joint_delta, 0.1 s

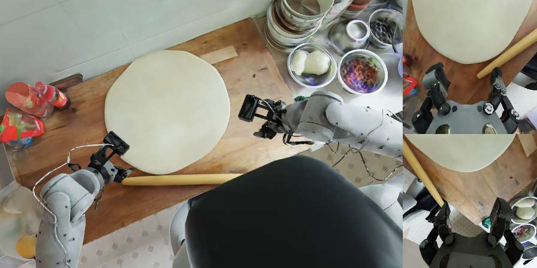R joints -81 -17 80 -141 -23 7 76, 305 -225 206, 32 25 -91, 70 -71 6, 95. L joints 78 -38 -75 -118 40 -33 -65, 381 230 155, 33 -40 -86, -88 -46 -13, 96. Camera 195 27 1023, 18 -8 -98, -41 -91 0

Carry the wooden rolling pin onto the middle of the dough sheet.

R648412295489434502615489 L415507575536456383438491
